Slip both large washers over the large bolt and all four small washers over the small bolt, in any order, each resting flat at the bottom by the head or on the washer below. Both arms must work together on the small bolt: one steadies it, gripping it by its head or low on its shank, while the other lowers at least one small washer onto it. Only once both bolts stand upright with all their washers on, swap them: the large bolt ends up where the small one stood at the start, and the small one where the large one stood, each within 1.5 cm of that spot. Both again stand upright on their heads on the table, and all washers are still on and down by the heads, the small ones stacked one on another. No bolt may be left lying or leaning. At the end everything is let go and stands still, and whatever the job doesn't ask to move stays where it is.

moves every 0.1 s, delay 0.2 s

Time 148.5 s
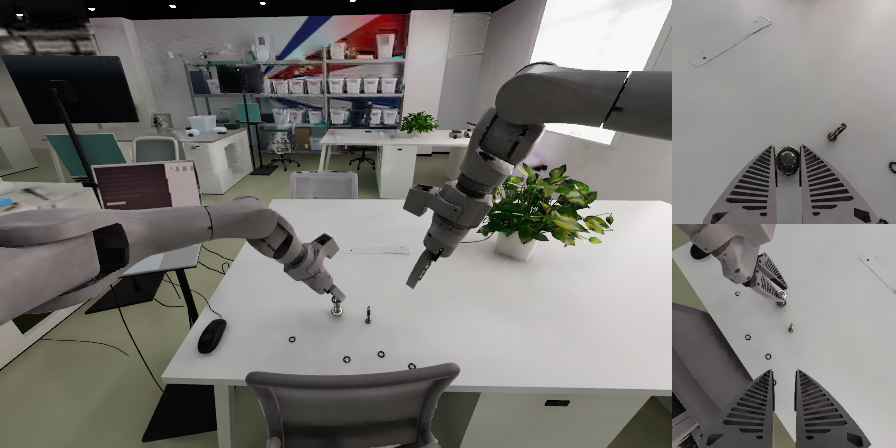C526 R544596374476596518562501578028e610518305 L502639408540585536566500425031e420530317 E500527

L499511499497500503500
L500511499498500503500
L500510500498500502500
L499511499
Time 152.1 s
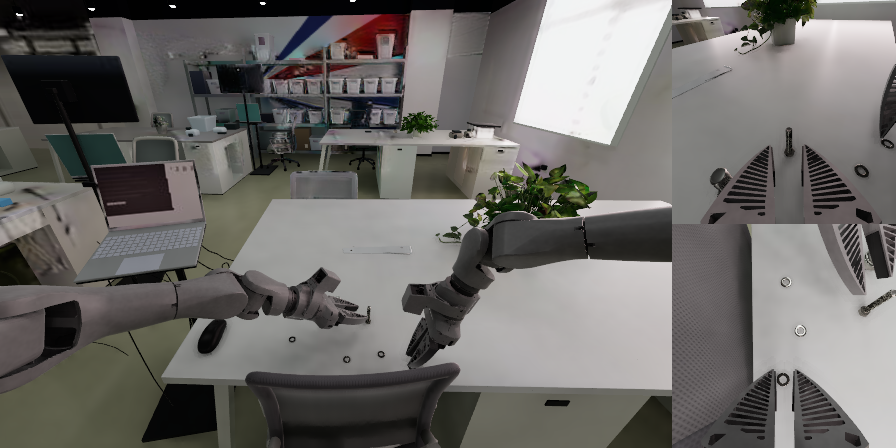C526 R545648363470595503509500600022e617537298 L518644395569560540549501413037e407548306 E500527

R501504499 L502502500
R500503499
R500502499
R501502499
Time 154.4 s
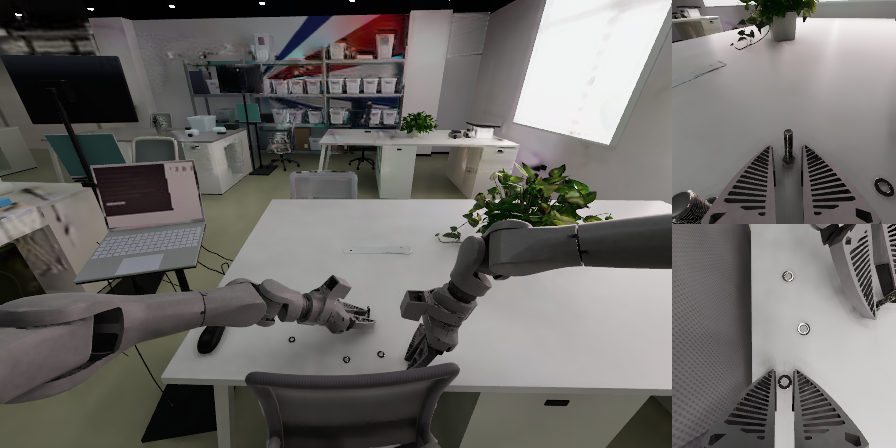C526 R545652362470595502509500600022e616539299 L525653399570559540549501413036e416554310 E500527

R501502501500500500495 L501500499500500500495
R501500500500500500495 L500501500500500500495
R501500499500500500495 L500501500500500500495
R501500499500500500495 L500501500500500500495
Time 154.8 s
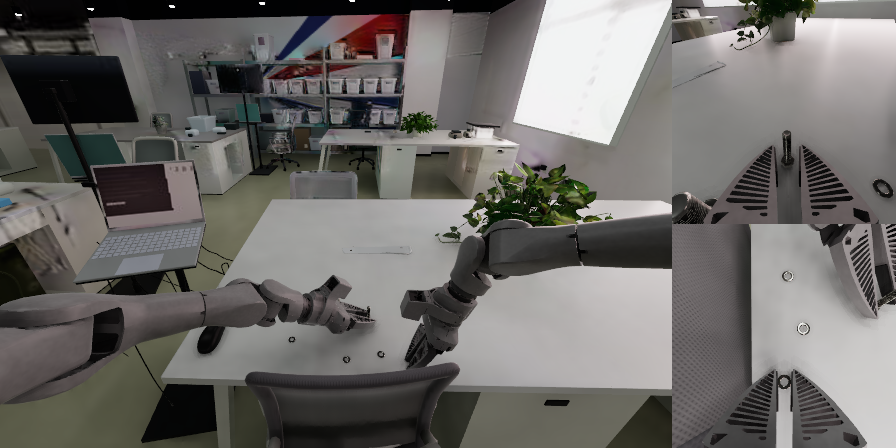C526 R545652362470595502509501600017e616539299 L525652399570559540549501413030e416554310 E500527

R501500500500500500495 L500500500500500500495
R501500500500501500495 L500500500500500500495
R501500500500501500495 L500500501500500500495
R501500500500501500508 L500500501500500500495
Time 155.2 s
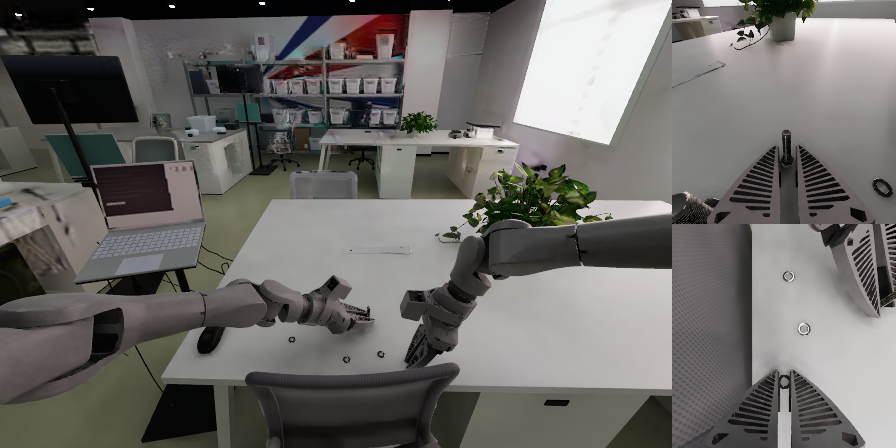C526 R545652362470595502508501600013e616539299 L525653399570559540549501413020e416554310 E500527

L500500500500500500495
L500500500500500500495
L500500500500500500495
L500500500500500500508
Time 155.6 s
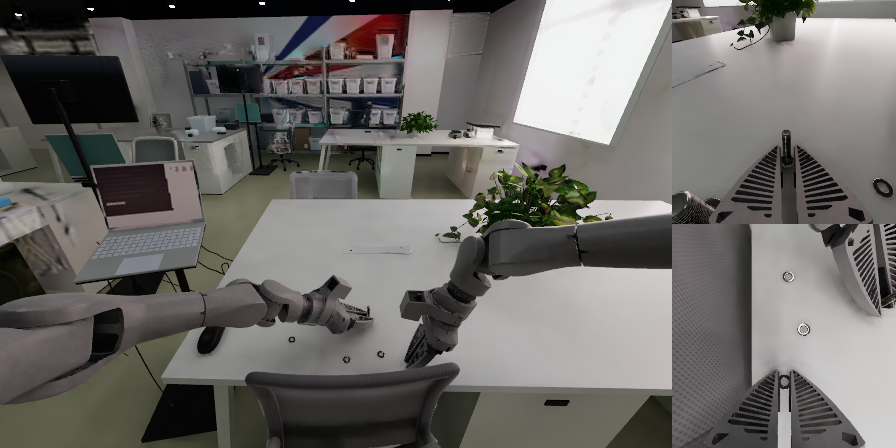C526 R545652362470595502508500600013e616539299 L525653399570559540549501413016e416554310 E500527

hold
hold
hold
hold
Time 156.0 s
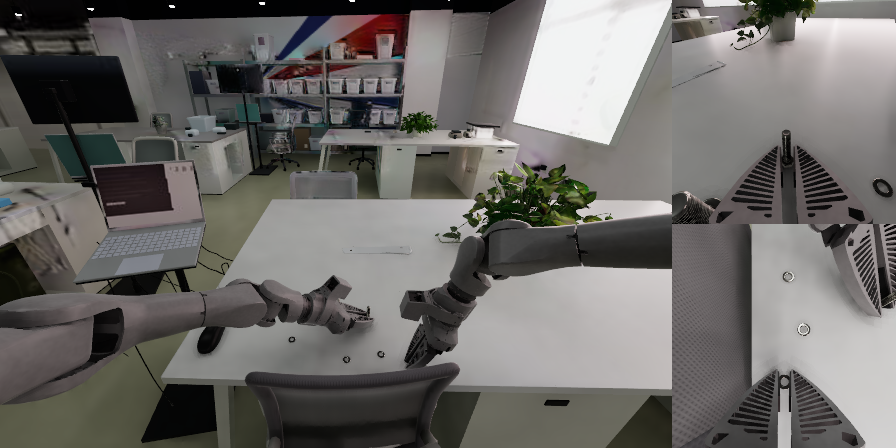C526 R545652362470595502508500600013e616539299 L525653399570559540549501413015e416554310 E500527

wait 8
R501494500
R501489500
R498480507500503503500
R496473514500506506500
R492475526502510511500
R488479534503513514500
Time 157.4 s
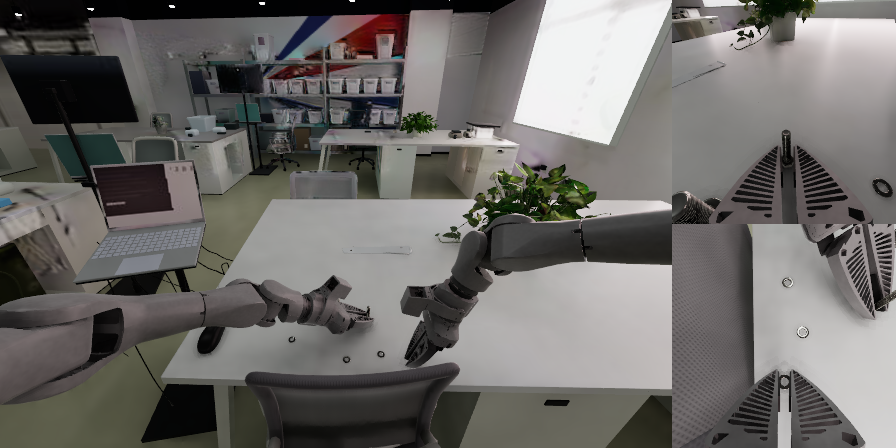C526 R544648363468595502511501599013e617538298 L525653399570559540549501413015e416554310 E500527

R488485535503514515500
R489487534504514515500
R489488534504515514500
R489488534505515514500
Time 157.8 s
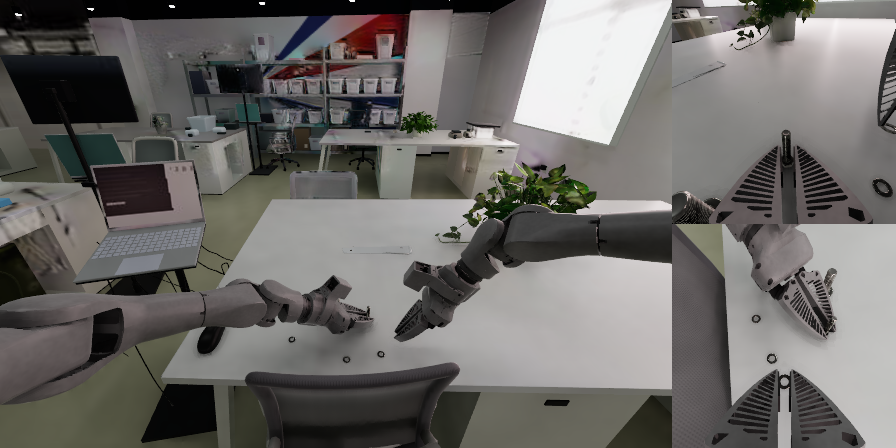C526 R539640374454588511524500597013e618540296 L525653399570559540549501413015e416554310 E500527

R489489531505513513500e503519490
R490491527505511512500e502519491
R489502518502508508500
R487505516501506505500
